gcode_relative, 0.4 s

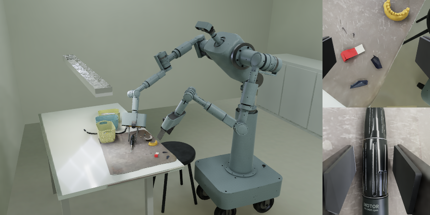R 687 22 24, 22 37 -90, 95 -30 11, 39. L 537 209 123, 29 -41 -86, -82 -57 -1, 87. Camera 1092 1675 866, -32 -88 -34, -94 34 0

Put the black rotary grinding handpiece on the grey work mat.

T1 G91 G1 X-22.4 Y-9.9 Z62.8 A2.7 B1.1 C-2.2 S79.7
T2 G91 G1 X0.0 Y0.0 Z0.0 A0.0 B0.0 C0.0 S87.6
